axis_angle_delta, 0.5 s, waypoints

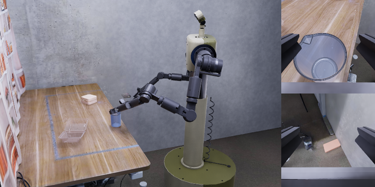R 595 -411 -108, 73 1 -68, 1 -100 -1, 78. L 630 359 103, 61 -61 -51, -70 -72 1, 78. Base. Camera 325 2088 863, 8 -94 -34, -100 -8 0

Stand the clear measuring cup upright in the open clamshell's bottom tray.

right position: 0.0 0.0 0.0
left position: -0.3 0.1 1.6; rotation: 0.21 0.97 -0.11 0.4
base: 0.0 0.0 0.0
